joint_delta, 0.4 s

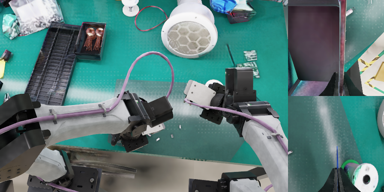R joints 9 64 34 -28 -17 -62, 258 -146 118, 45 37 -81, 89 -30 35, 0. L joints -58 87 49 -55 -7 1, 136 59 71, 8 10 -99, -86 -50 -12, 4. Camera -69 -7 840, 41 4 -91, 10 -99 0

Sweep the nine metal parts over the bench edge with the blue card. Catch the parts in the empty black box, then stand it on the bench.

R541559532441531659499 L315458470509498528496
